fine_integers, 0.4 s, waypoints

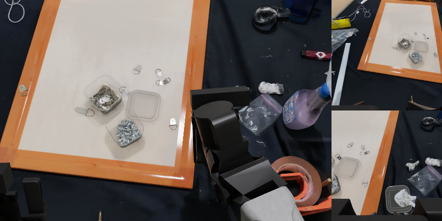R 478 -85 113, 71 2 -70, 4 -100 1, 30. L 339 236 226, 75 1 -66, 1 -100 -1, 74. Camera 217 13 836, 42 -2 -91, -4 -100 0
47828,-8484,11342,-28937,-611,-12098,3021,33933,23559,22647,-28514,-97,-12952,7400

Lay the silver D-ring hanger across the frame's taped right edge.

51970,-4416,6082,-29187,-529,-11836,3450,33932,23559,22643,-28515,-97,-12950,7400
